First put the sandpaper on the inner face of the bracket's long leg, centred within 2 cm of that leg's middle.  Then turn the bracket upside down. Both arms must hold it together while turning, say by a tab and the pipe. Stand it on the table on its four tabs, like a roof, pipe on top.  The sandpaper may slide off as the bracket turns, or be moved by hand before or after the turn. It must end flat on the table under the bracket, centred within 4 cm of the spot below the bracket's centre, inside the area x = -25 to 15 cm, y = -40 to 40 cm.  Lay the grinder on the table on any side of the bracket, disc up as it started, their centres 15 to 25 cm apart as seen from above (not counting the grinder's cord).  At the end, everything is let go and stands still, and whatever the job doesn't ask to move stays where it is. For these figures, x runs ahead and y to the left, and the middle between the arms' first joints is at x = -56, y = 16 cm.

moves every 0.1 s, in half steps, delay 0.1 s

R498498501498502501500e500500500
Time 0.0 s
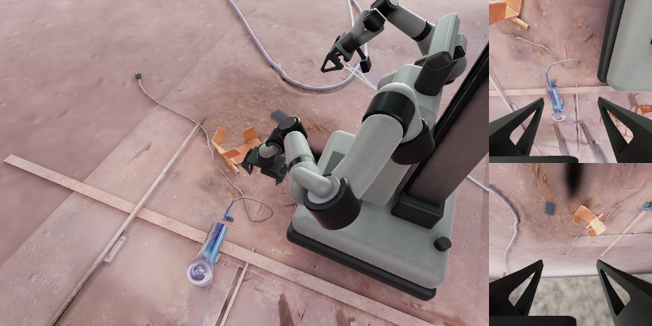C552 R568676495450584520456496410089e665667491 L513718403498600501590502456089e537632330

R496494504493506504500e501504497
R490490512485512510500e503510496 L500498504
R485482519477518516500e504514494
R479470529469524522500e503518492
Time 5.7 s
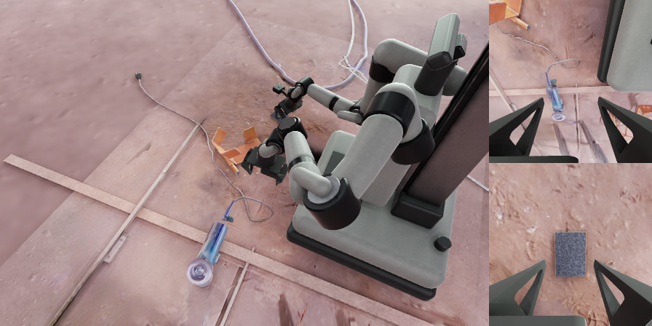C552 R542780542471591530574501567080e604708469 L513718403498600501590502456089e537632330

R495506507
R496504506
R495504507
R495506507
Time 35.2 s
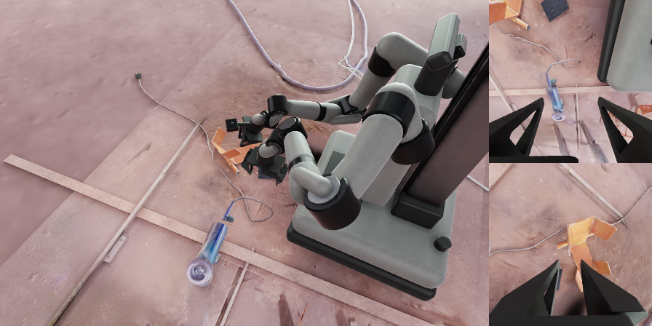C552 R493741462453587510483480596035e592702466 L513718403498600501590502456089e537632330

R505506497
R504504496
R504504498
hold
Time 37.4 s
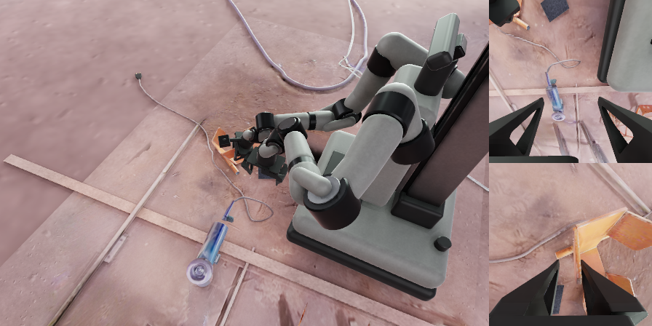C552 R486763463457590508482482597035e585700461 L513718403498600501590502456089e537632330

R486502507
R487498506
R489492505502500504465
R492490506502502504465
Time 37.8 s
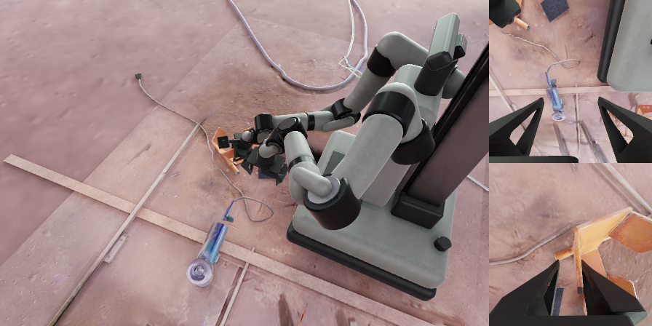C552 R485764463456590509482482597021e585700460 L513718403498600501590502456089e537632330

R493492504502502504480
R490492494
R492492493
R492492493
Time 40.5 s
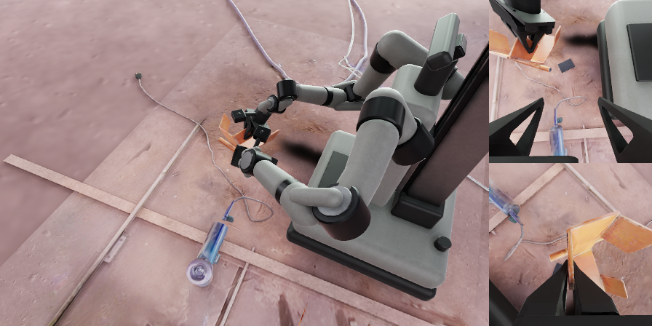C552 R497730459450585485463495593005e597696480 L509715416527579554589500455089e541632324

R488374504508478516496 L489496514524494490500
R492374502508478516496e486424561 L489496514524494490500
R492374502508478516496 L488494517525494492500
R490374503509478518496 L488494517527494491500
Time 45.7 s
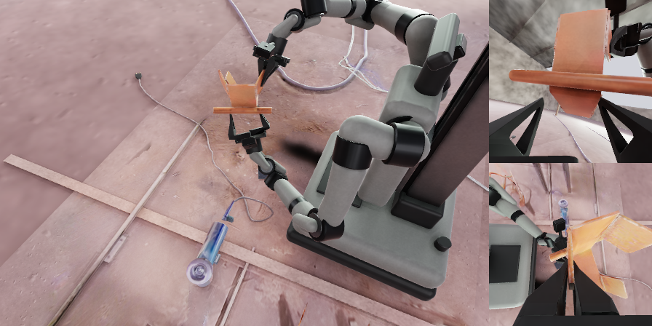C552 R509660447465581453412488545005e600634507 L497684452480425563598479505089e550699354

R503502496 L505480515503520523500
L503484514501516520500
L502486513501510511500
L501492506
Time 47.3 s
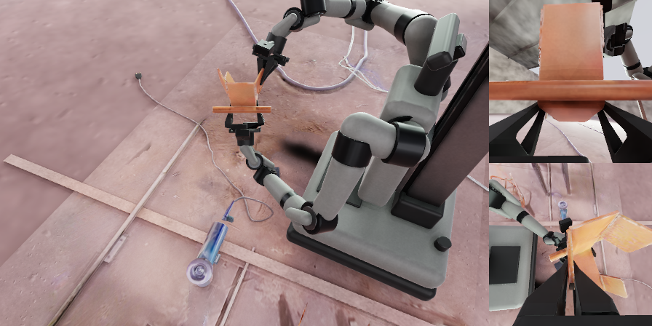C552 R508659448464578449412489546006e602636507 L496681455498426567600493495079e545696357

R489500532461500506495 L480496501462500505490
R490502534458500505495 L480498501461500506490
R489502532460500504495 L480496501461500506490
R491504531460502504495 L481494498461500506490
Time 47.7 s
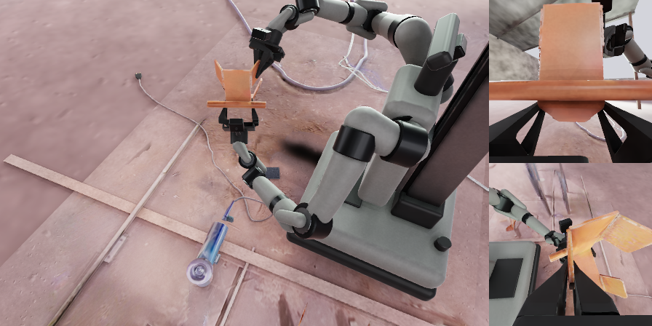C552 R505658455460560431413498549006e607646510 L493680456502446584600496495079e538684347

R493504530461500506495 L481492498461500506490
R493508530459500507495 L481490498462500508490
R494508528458500505495 L484490499462500508490
R496508527458500505495 L486488498462500508490
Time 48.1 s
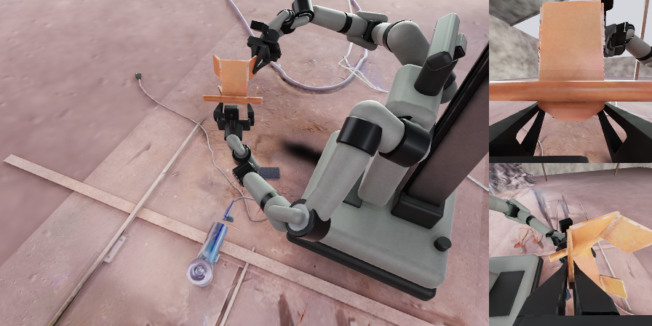C552 R503659461457538418413507549006e611657510 L490680457505472596600498494079e533670341

R496508524459500507495 L485486496462500510490
R496508524457502508495 L486486498462502510490
R496508524457502508495 L487486500462502510490
R496512524456500506495 L488484499464502509490
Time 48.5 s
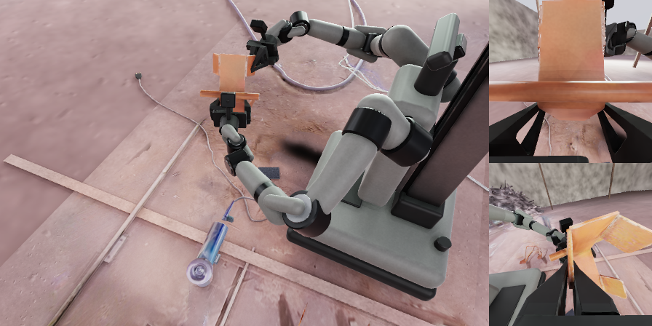C552 R501661467454513412414517547006e613667507 L487681458508500600600500492079e530657338

R497512521457500508495 L488484499464500509490
R499512521455500509495 L491482500462502510490
R500512522455502509495 L490480503462502510490
R501512520456502506495 L493480504464502509490
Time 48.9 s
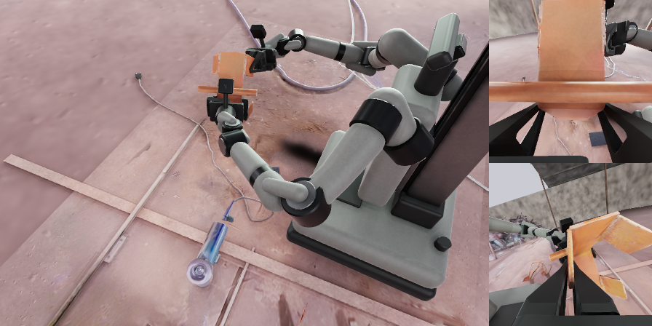C552 R500666472453483413413527542006e613679502 L485681458509532594599501490079e528644339

R501514520456502506495 L494480505464502509490
R501518520454502507495 L494480505464504509490
R503518519455502509495 L492482506465504511490
R504518518454502507495 L496480509465504511490
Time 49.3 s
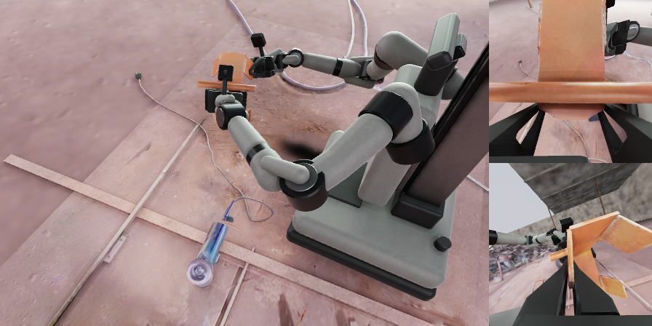C552 R500669475453462421413534536006e613688497 L484680458509553584599502488080e527637343

R505520515454502507495 L498480510464504509490
R507520514454502507495e497550450 L499480512464504509490
R506522513454502507495e496548448 L501482511463504507490
R507524510453502505495 L502482513463506507490
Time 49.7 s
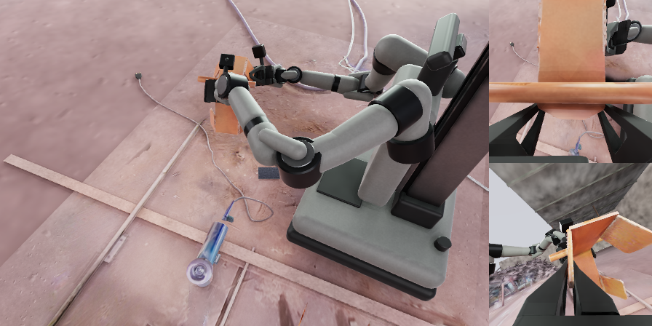C552 R501675479453438438412540527006e612697487 L484680460508577564599502486080e524629355

R508524507454502507495 L504482513463506507490
R512526505454502507495 L507484514462506508490
R511528504454502507495 L507484514462504508490
R513530503453500505495 L510486515463504507490
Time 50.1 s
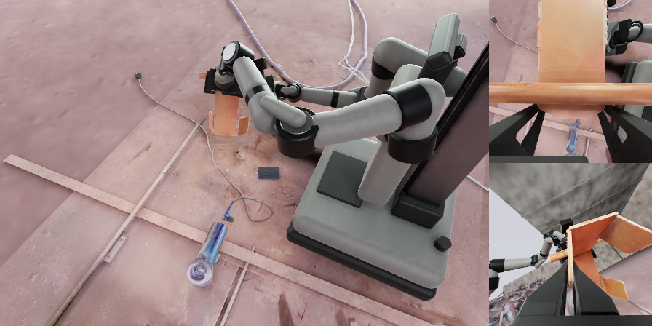C552 R501680481454422459411543518006e611704478 L484679461506592540598501483080e524622368

R512528501454500507495 L510486515463504507490
R508520498470500504495 L508484512478504504490
R509516496475500504496 L508484512482504504490
R509520496472498503496 L507484510479504504490
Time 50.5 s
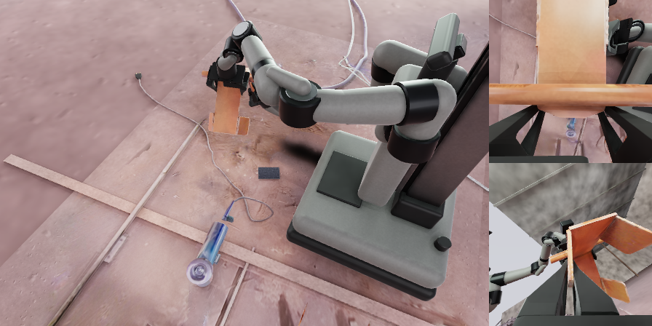C552 R502683481456414475410543511005e611708471 L485679462504597522598500481080e527617380

R511526495470498502496 L504484509478502504490
R509518496479498502496 L503486510487502504490
R509516491483496502496 L504486509488502504490
R507516487480496501496 L505486506487502502490
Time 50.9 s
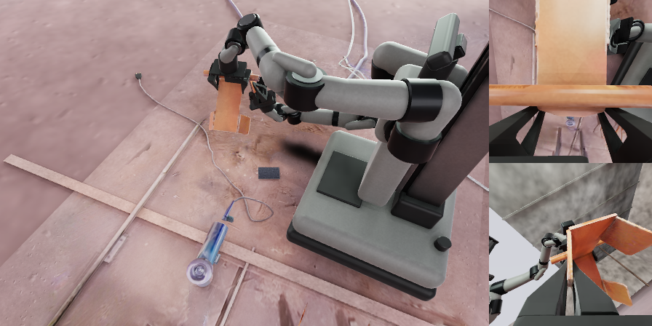C552 R503685482457411487410542507005e611710467 L486679464503599510598499481080e530614389

R508520489479496502496e504512469 L503486505487502504490
R508522489479496502496 L504486507487502504490
R510520488480496501496 L504484507487502504490
R508516489485496501496 L504484507490502503490
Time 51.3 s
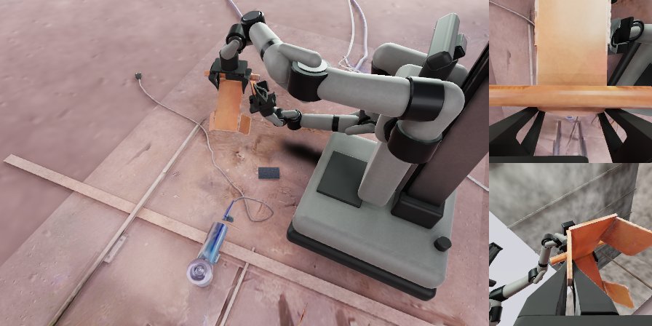C552 R504687482459409496409541503005e611711463 L487680464503600500598497481080e532613395

R505514488490494498496 L500486504
R504510485495494498496 L499484503
R502512486495494498496 L498484501
R502512486495494498496 L497484499
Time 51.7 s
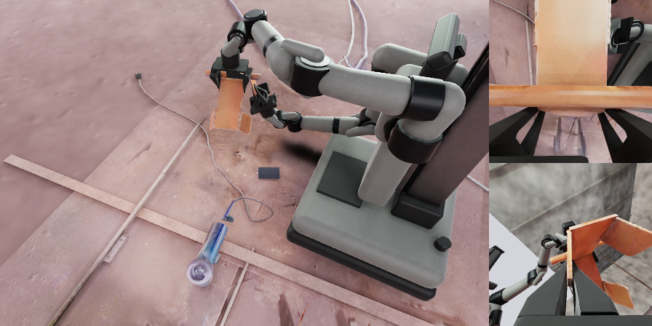C552 R505688483459409500409541502005e611712462 L487680465502600497598497481080e534613398

R504512485495494498496 L497484499
R504512485495494498496 L497484499
R502512486495494498496 L498484501
R502512486495494498496 L498484501
R502512486495494498536 L498484501
R504512485495494498536 L497484499
R504514482496494497528 L496482500
R503516483496494497508 L494480505503502505490
R504512489 L493482504
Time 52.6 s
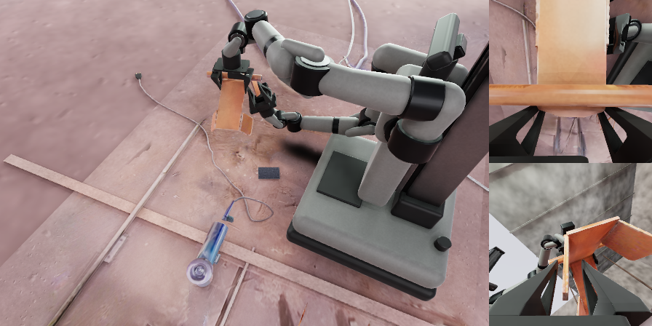C552 R504688482459409501409541501039e611712461 L488680465503600495598496480080e534613399

R504506494 L495486503
R502504495 L496494500
R503512519
R504518545
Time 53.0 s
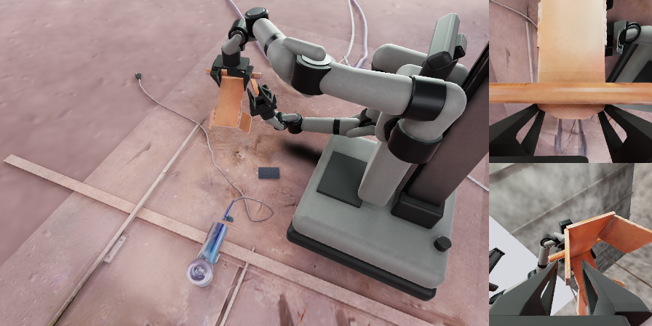C552 R505689481458409501409542499039e611712462 L488678465502600496598497480080e535612398

R507522568507502496500
R509518572513502494500
R506510553511500495500
R507504546519500488500
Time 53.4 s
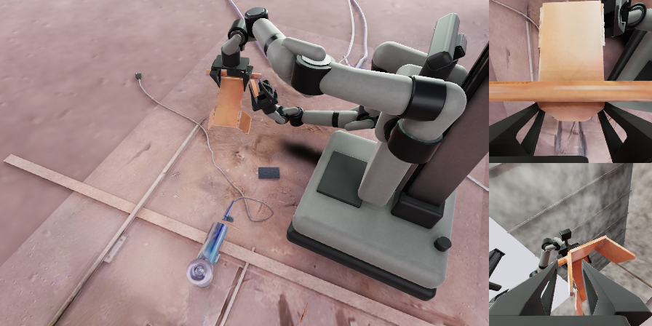C552 R506693493456410497410544501039e611709468 L488678465502600496598497480080e534612398

R510500547527500482500
R514498560535502476500e527480549
R513496556535500476500
R513490547534500479500
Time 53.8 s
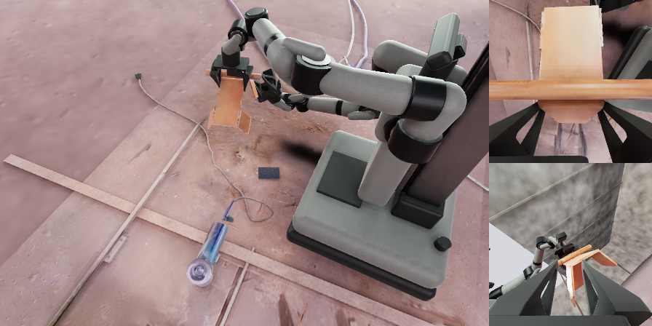C552 R509694503444419482417555510039e614706477 L488678465502600496598497480080e534612398

R511488548534500479500
R507490532522500487500
R504490527521500489500
R504498522521498487500
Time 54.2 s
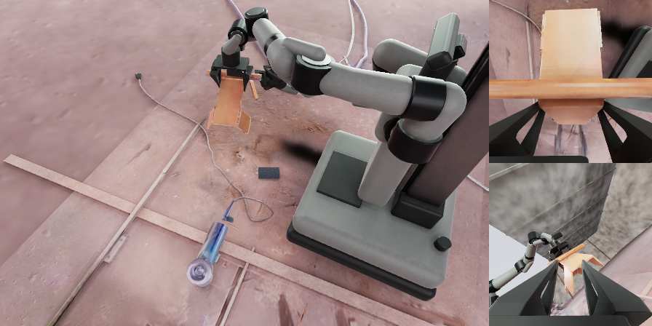C552 R511692512435431467424561522039e618700486 L488678465502600496598497480079e534612398

R507500532521500485500
R504494525513502491500
R503498519510502493500
R504502516510500493500
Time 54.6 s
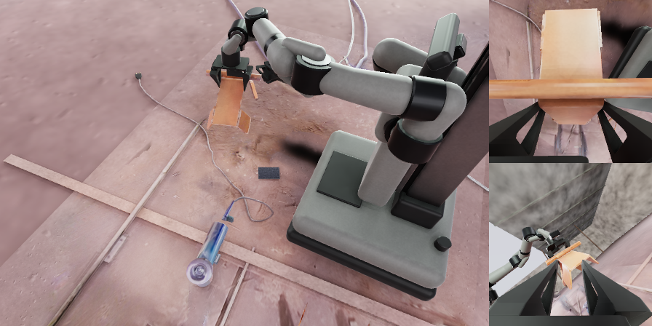C552 R512691516432439460428563528039e619696490 L488678465502600496598498480079e534612398

R503504519512500492500
R504502521510502493500
R503498519508502494500
R503500514508500494500
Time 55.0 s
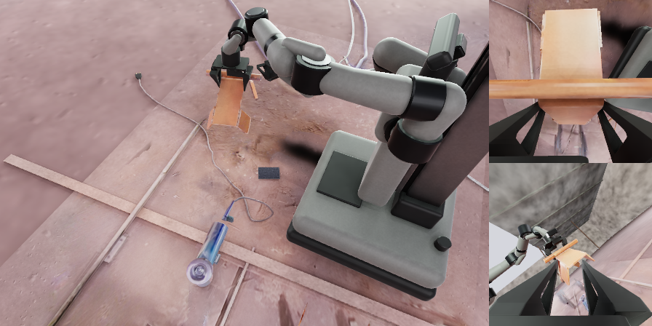C552 R513691518429445457431565531039e620694493 L488678465502600496598498480079e534612398

R503500514508500494500
R502500517508502494500
R503502514504502496500
R500504509
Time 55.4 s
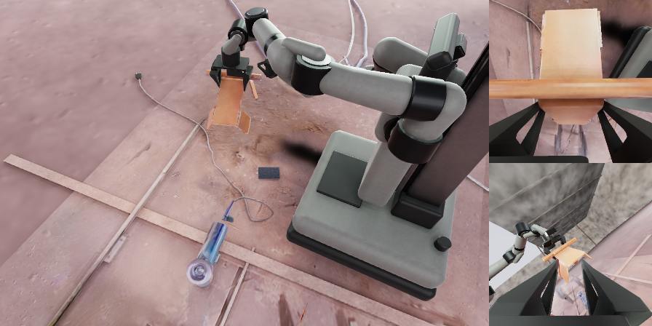C552 R513691520427449454432565534039e621692494 L488678465502600496598498480079e534612398

R499504507
R501504506
R500502504
R500502504
R500502504
R500502504
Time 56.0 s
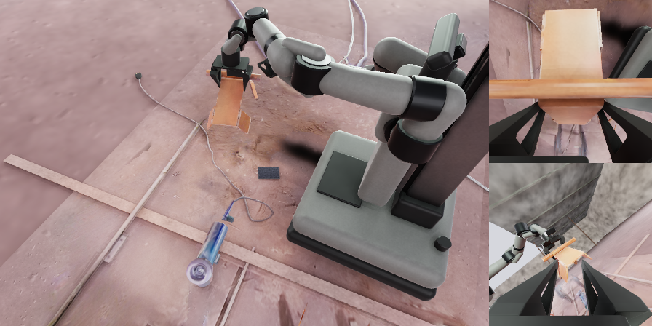C552 R513691520427450454433566534039e621692495 L488678465502600496598498480079e534612398

hold
hold
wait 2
L500512500e496506497
L501546497498502501490e487522497
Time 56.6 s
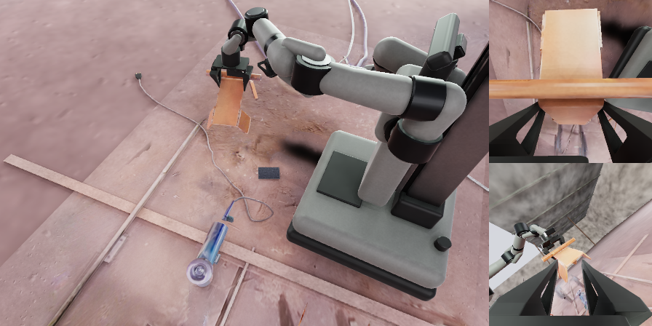C552 R513691520427450454433566535039e621692495 L487678465501600496598498479079e534613398

L508596494496504500490e476548496
L520646486494504496490e467572496
L538680479491504496490e465592493
L560694477491506496490e467606492
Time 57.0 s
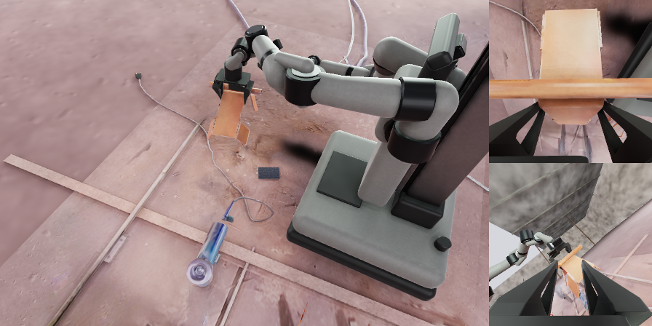C552 R513691520427450454433566535039e621692495 L489701464498600495597501476079e530625397

L587692481496510496490e475614490
L606682483497512495490e485616487
L620664485498512492490e495612489
L623638486499512494490e504602489
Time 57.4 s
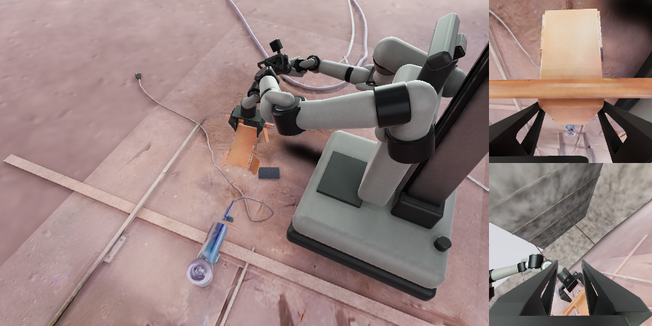C552 R513691520427450454433566535039e621692495 L502732460497600493595500470079e526643395

L619608492502512495490e509588491
L606574501503510492490e511568495
L576542504503508492490e508542498
L543518505500504496490e505518502
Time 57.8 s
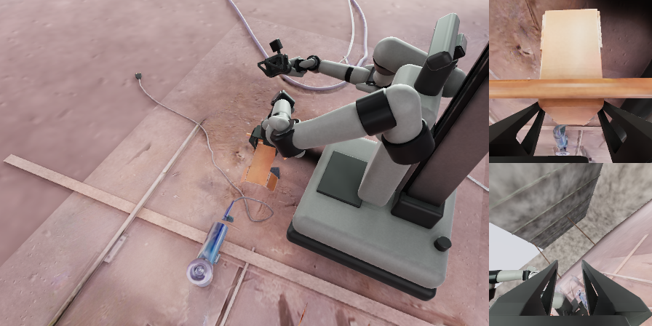C552 R513691520427450454433566535039e621692495 L519751457499600494593499465079e526658392

L523502506
L520500508
L522500509
L522500509
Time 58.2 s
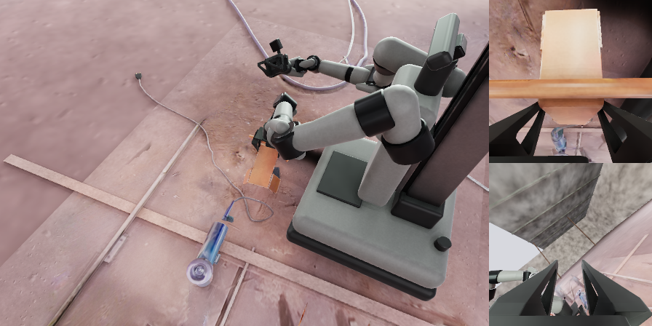C552 R513691520427450454433566535039e621692495 L521753457499600494593499464079e527660392

L522500509
L520500508
L515502504
L511502499
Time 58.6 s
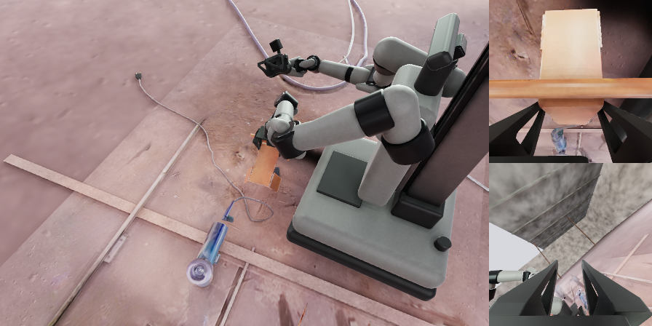C552 R513691520427450454433566535039e621692495 L522752458500600495593498464079e527660393

L508502498
L506502499
hold
hold
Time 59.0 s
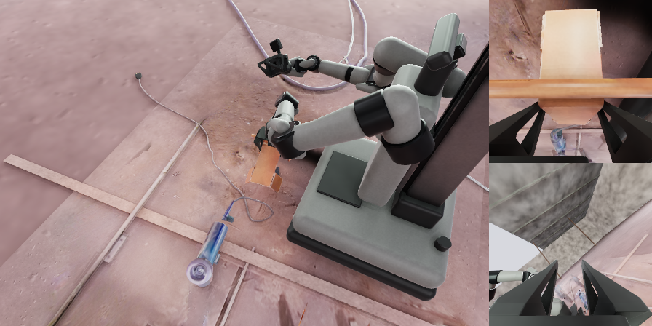C552 R513691520427450454433566535039e621692495 L523753458500600494593497463079e527660393

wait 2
L502504499
L502510499
L502512499
L498514501
L494514501
L490512503
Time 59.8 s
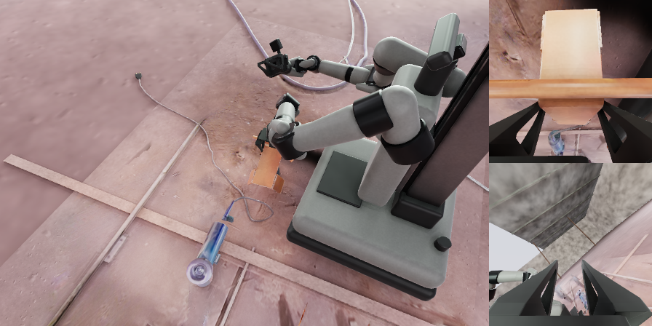C552 R513691520427450454433566535039e621692495 L524755458502600493593496464079e528661393

L492512502504502503490
L495512503
L494514501
L493514499
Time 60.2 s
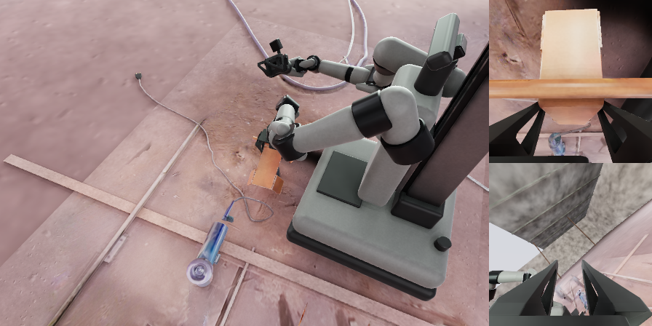C552 R513691520427450454433566535039e621692495 L525757458501600495593497463079e528663393

L491514500
L492510502
L494510505
L494510505
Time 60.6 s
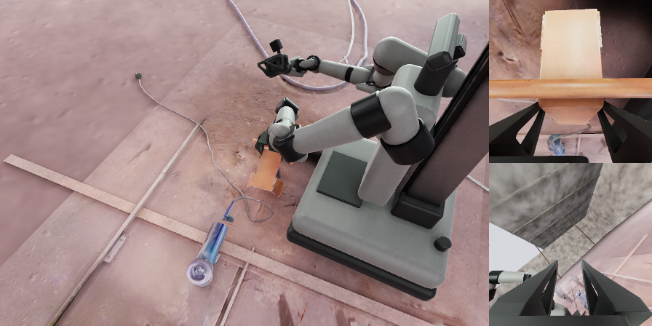C552 R513691520427450454433566535039e621692495 L524759458501600494593497463079e529664393

L493512504
L494512501
L500500500500500500490
L500500500
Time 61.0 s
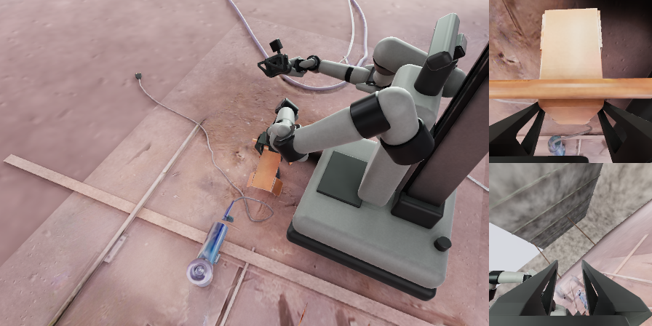C552 R513691520427450454433566535039e621692495 L524760458501600495593497463080e529664394

hold
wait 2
L498500501500500500514
L498500501500500500512
L498500501500500500511
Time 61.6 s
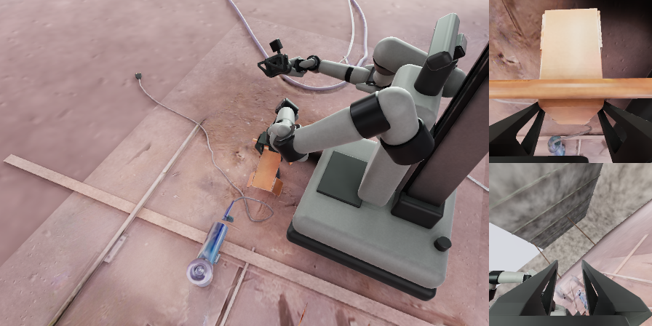C552 R513691520427450454433566535039e621692495 L524759459501600495593497463083e529664394

L499510489
L502516481
L500512487
L499508489
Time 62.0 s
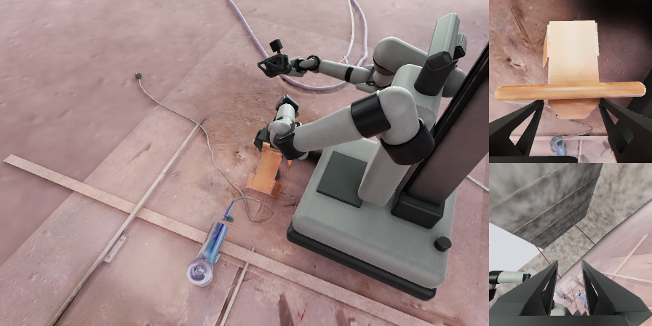C552 R513691520427450454433566535039e621692495 L524758461501600496593498462090e529663395

L498484492
L500458496
L500428500
L500412500
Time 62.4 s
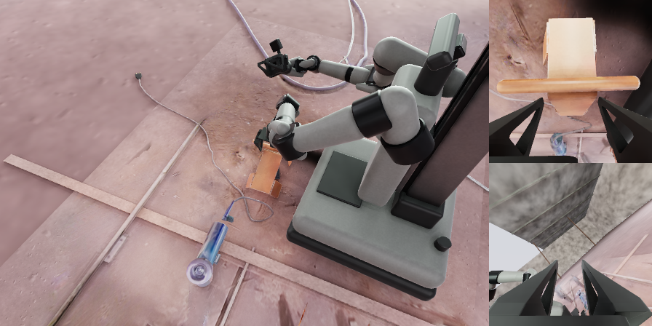C552 R513691520427450454433566535039e621692495 L524752460500600496592498462090e527660393

L497396499
L496388497
L498384496
L499384498e495408494
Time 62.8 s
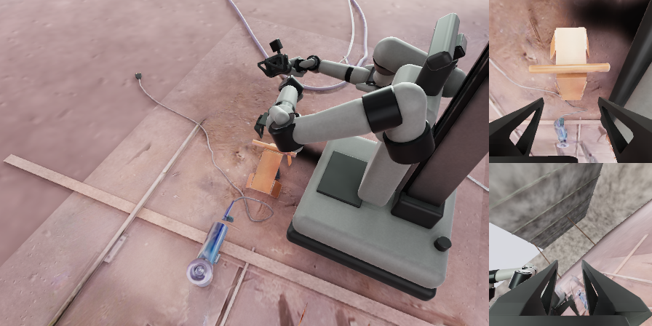C552 R513691520427450454433566535039e621692495 L524734460500600496592498462090e525650391

L498430496e499436498
L496472500
hold
L502504495
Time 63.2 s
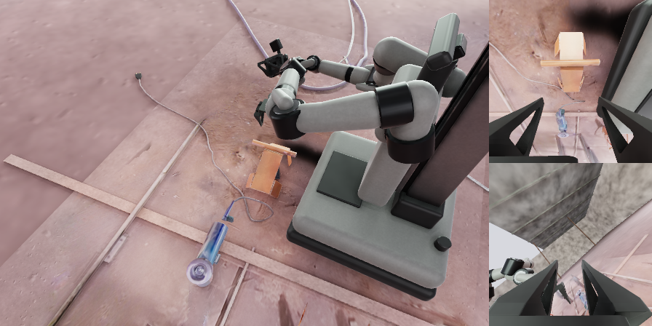C552 R513691520427450454433566535039e621692495 L524721460501600496593498463090e524639390

L501502497
L503502496
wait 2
L496502500502500499500e497504495
L479508504509496496500e494512483
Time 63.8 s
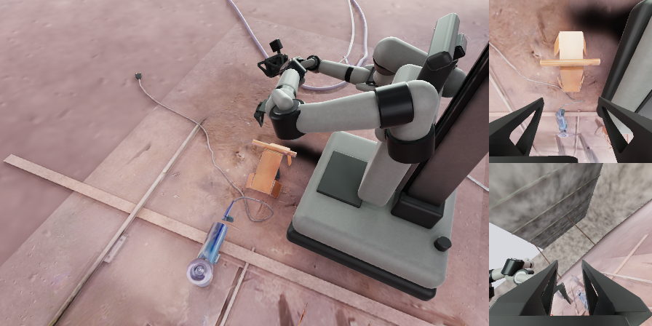C552 R513691520427450454433566535039e621692495 L524721460500600496593498463090e524640389

L456516502515490490500e488522463
L428524496521484487500e486532445
L402534478524482486500e487540428
L384546451525480487500e491548411
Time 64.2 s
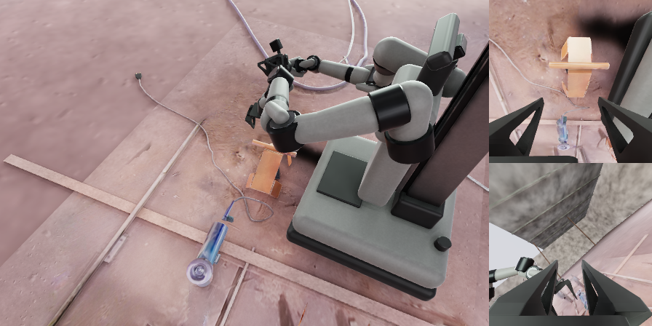C552 R513691520427450454433566535039e621692495 L514724461506599509594497467090e522644382

L369558416521480489500e497550401
L362568381517480494500e505550394
L365576342508482498500e515544392
L379582308500488500500e524538392
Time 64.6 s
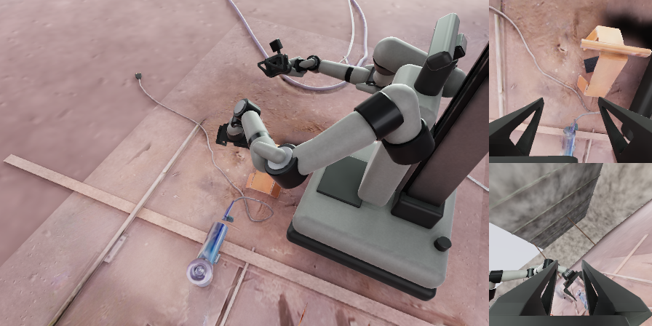C552 R513691520427450454433566535039e621692495 L484736442507596527598499479090e523654360

L400580282492494502500e530528395
L425574265486498503500e536518402
L451564263480502501500e537508412
L471550273475506499500e536500424
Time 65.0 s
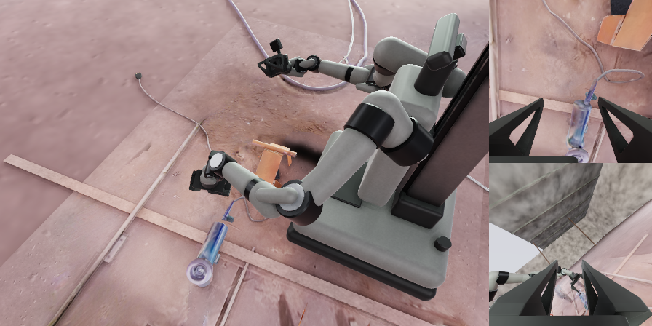C552 R513691520427450454433566535039e621692495 L467749399503598520598501479090e529658342

L489536295474508497500e532494439
L499522328478508496500e526490453
L506512369482506496500e519490466
L504504420487504497500e513494480
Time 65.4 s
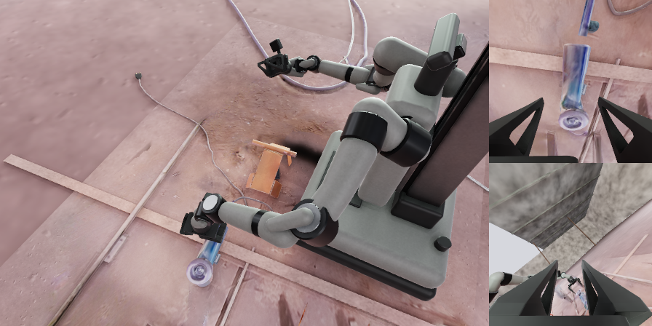C552 R513691520427450454433566535039e621692495 L465754367504600507597497475090e534657332

L504502467495502498500e505498493
L500498496
hold
hold
